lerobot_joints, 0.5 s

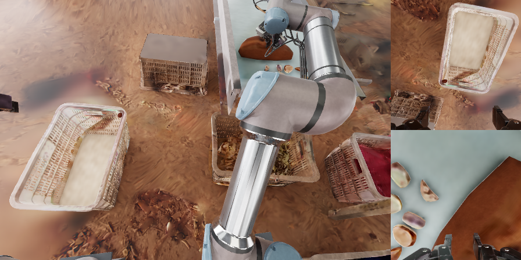R joints 70 -43 43 -106 -104 40, 844 -517 575, 18 -33 -93, 88 47 0, 32. L joints 73 -127 111 -102 -82 -16, 373 348 762, 49 0 -87, -3 100 -2, 88. Camera 92 -35 1102, 50 -11 -86, -11 -99 6
{"right_j1.pos": 70.1, "right_j2.pos": -42.9, "right_j3.pos": 42.7, "right_j4.pos": -106.4, "right_j5.pos": -104.1, "right_j6.pos": 40.4, "right_grip.pos": 37, "left_j1.pos": 72.8, "left_j2.pos": -126.6, "left_j3.pos": 111.2, "left_j4.pos": -102.1, "left_j5.pos": -81.7, "left_j6.pos": -16.4, "left_grip.pos": 100}

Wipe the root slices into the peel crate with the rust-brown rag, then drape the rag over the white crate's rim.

{"right_j1.pos": 70.1, "right_j2.pos": -42.8, "right_j3.pos": 42.8, "right_j4.pos": -106.7, "right_j5.pos": -104.2, "right_j6.pos": 40.7, "right_grip.pos": 37, "left_j1.pos": 72.8, "left_j2.pos": -126.6, "left_j3.pos": 111.2, "left_j4.pos": -102.1, "left_j5.pos": -81.7, "left_j6.pos": -16.4, "left_grip.pos": 100}
